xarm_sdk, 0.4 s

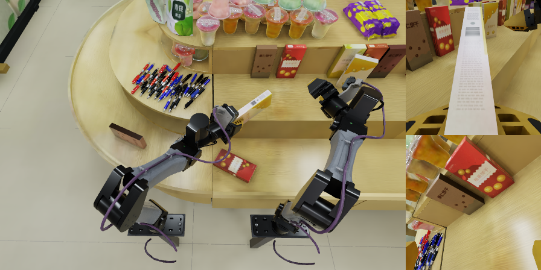R 395 -342 298, 92 26 -27, -3 -66 -75, 93. L 311 -68 252, 57 -82 -10, -82 -57 -4, 19. Camera -162 34 944, 51 3 -86, 1 -100 -2
right.set_servo_cartesian([395.4, -342.3, 297.7, -110.0, -36.7, -61.8])
right.set_gripper_position(847)
left.set_servo_cartesian([311.4, -67.8, 252.4, -156.5, -83.7, -78.8])
left.set_gripper_position(172)

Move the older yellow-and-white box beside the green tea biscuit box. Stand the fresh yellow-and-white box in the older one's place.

right.set_servo_cartesian([338.8, -222.7, 278.9, -93.6, -16.5, -53.9])
right.set_gripper_position(850)
left.set_servo_cartesian([309.2, -67.4, 256.2, -153.3, -84.1, -82.4])
left.set_gripper_position(0)
